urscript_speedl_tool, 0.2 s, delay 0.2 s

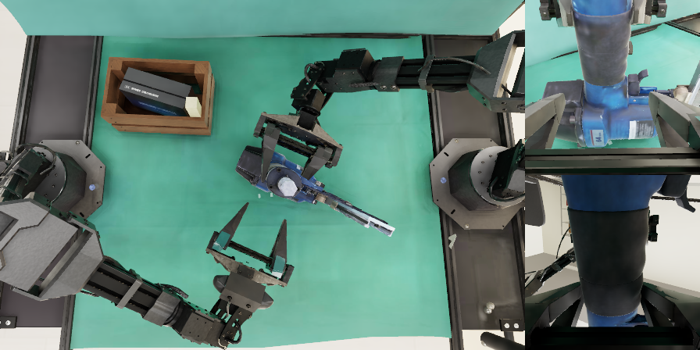R 35 580 105, -38 7 -92, 92 10 -37, 50. L 8 629 50, 39 7 92, 91 11 -40, 69. Camera 781, 1 98 20, 100 -1 0

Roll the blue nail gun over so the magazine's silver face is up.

speedl(in_tool([-0.002, -0.002, -0.002, 0.00, 0.00, 0.00]), a=5) # right
rq_move(224) # right
speedl(in_tool([0.000, 0.000, 0.000, 0.00, 0.00, 0.00]), a=5) # left
rq_move(0) # left
